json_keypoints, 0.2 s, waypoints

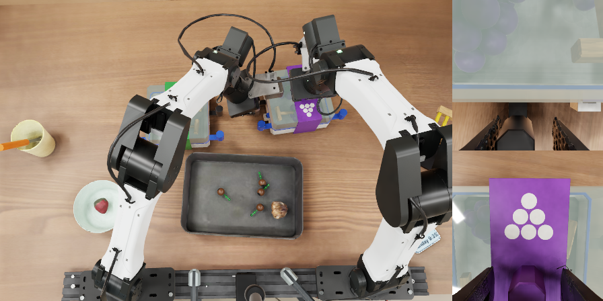R 431 -150 96, 30 6 -95, 12 -99 -2, 45. L 421 -33 26, 2 -44 -90, -99 -13 4, 40. Camera 28 34 902, 30 0 -95, -2 -100 -1
{"right": {"points": [394.5, -156.7, 210.0, 426.7, -117.2, 96.5, 434.8, -181.9, 95.1]}, "left": {"points": [418.4, 20.6, 133.7, 391.5, -36.7, 27.5, 450.9, -28.8, 25.1]}}

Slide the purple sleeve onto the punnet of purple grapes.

{"right": {"points": [395.3, -156.8, 220.3, 428.9, -119.1, 106.5, 437.0, -184.4, 106.3]}, "left": {"points": [420.7, 24.7, 154.7, 397.9, -34.8, 48.6, 457.9, -26.9, 48.5]}}
